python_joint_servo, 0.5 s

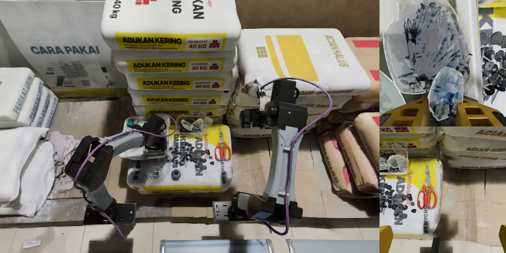R joints -13 76 97 -83 -5 -12, 273 -316 381, 47 -1 -88, 0 -100 2, 93. L joints -31 102 57 -27 6 -29, 301 67 93, 21 -25 -95, -8 -97 24, 18. Camera -113 -43 1036, 48 -3 -88, -2 -100 2
right.servo_j([-0.219, 1.328, 1.693, -1.449, -0.085, -0.201])
right.gripper.move(0.093)
left.servo_j([-0.550, 1.782, 0.993, -0.473, 0.106, -0.505])
left.gripper.move(0.018)

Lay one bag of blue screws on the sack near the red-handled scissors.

left.servo_j([-0.545, 1.744, 1.011, -0.500, 0.101, -0.493])
left.gripper.move(0.015)
